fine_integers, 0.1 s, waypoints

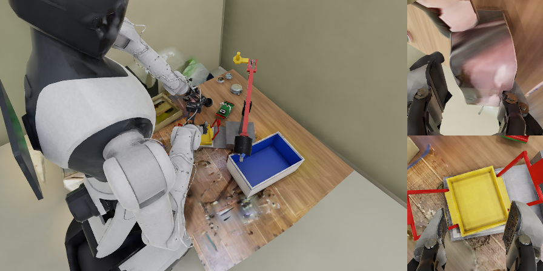R 346 32 136, 59 51 -63, 66 -75 2, 66. L 491 270 59, 56 13 -82, -82 2 -57, 54. Camera -6 -477 919, 35 47 -81, 80 -60 0
34577,3182,13561,-24282,-9323,-11630,6628,49052,26968,5945,-18506,18090,-4445,5374

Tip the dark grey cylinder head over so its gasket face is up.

36346,4771,14054,-23789,-11703,-10978,6814,48016,27049,5758,-17885,17313,-5457,1250
